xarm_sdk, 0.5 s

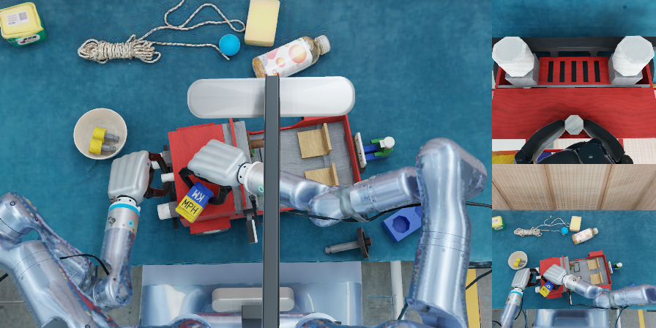R 288 101 168, -62 45 -64, 59 81 0, 39, tips -34 96 116, -52 125 135, -53 87 95, -55 85 65, -70 83 53. L 328 177 122, 13 -78 -62, 99 16 1, 16, tips 19 102 111, 43 112 135, 38 76 82, 48 75 63, 62 70 51. Camera 49 14 1346, 25 0 -97, 0 -100 0
right.set_servo_cartesian([288.0, 100.9, 168.3, -179.7, -50.0, 143.5])
right.set_gripper_position(354)
right.move_thumb(-33.6, 96.2, 116.2)
right.move_index(-52.0, 125.4, 135.3)
right.move_middle(-52.5, 87.0, 95.1)
right.move_ring(-55.1, 84.8, 64.9)
right.move_little(-70.4, 82.7, 53.0)
left.set_servo_cartesian([328.2, 177.5, 121.9, 179.5, 52.0, 98.8])
left.set_gripper_position(142)
left.move_thumb(18.9, 101.6, 110.6)
left.move_index(43.5, 111.6, 135.4)
left.move_middle(38.2, 76.0, 82.4)
left.move_ring(48.3, 74.6, 63.3)
left.move_little(62.4, 70.1, 51.2)

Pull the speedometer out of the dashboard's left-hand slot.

right.set_servo_cartesian([287.8, 102.4, 153.0, -180.1, -49.7, 144.5])
right.set_gripper_position(0)
right.move_thumb(-33.6, 96.1, 116.3)
right.move_index(-51.9, 125.1, 135.2)
left.set_servo_cartesian([328.4, 177.3, 122.1, 179.5, 52.0, 98.8])
left.set_gripper_position(0)
left.move_thumb(19.1, 101.5, 111.0)
left.move_index(43.4, 111.4, 135.3)
left.move_ring(48.2, 74.7, 63.2)
left.move_little(62.3, 70.2, 51.0)
